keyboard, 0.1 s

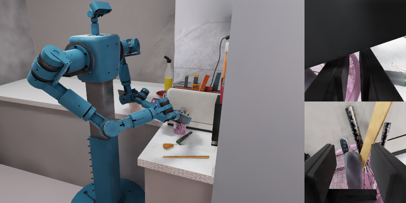R 184 577 1317, 32 39 86, 85 29 -44, 34. L 168 599 1290, 86 29 -42, -43 -1 -90, 9. Camera 695, 0 34 94, 100 0 0

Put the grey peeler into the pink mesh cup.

R> a2 r2 s4 x1 L> x3
